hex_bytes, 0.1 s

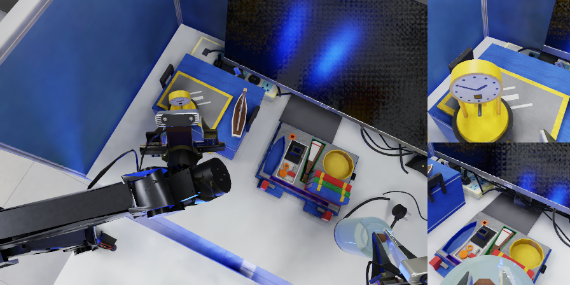R 298 528 -27, -14 37 92, 99 0 15, 15. L -66 576 213, -4 40 91, 100 1 4, 71. Camera 828, 0 96 28, 100 0 0

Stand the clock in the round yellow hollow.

800800800800800800FFF8127E48138238157E92B4
